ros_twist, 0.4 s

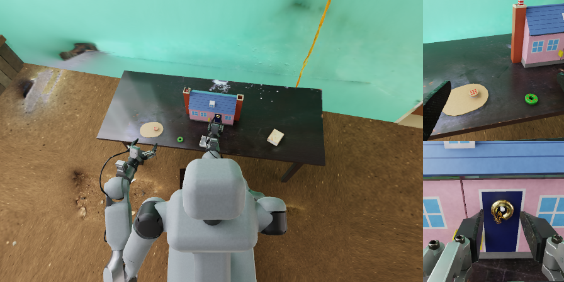R 628 -37 103, 97 -16 -18, -16 -99 0, 41. L 416 329 221, 92 -27 -29, -27 -96 2, 100. Camera -142 7 1274, 47 -1 -88, 0 -100 1

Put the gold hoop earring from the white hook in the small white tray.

right_twist: {linear: {x: 0.019, y: -0.003, z: -0.004}, angular: {x: 0.00, y: 0.00, z: 0.00}}
right_gripper: {position: 0.040}
left_twist: {linear: {x: 0.000, y: 0.000, z: 0.000}, angular: {x: 0.00, y: 0.00, z: 0.00}}
left_gripper: {position: 0.100}
